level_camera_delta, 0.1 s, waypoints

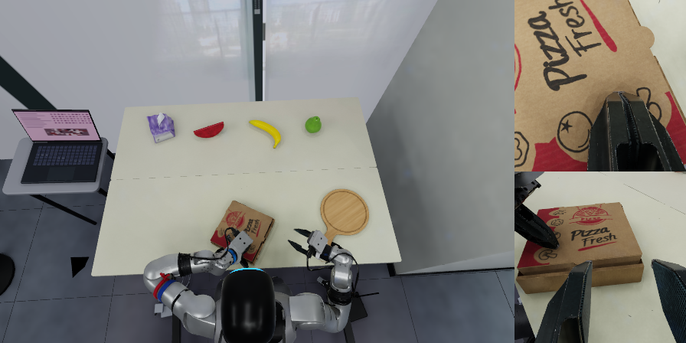R 108 918 198, -83 25 50, 52 2 85, 39. L -47 1000 187, 51 72 48, 69 -1 -72, 0. Camera 1062, -1 90 43, 100 2 0

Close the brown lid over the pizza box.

R500499500500500500501 L504507501503502499500
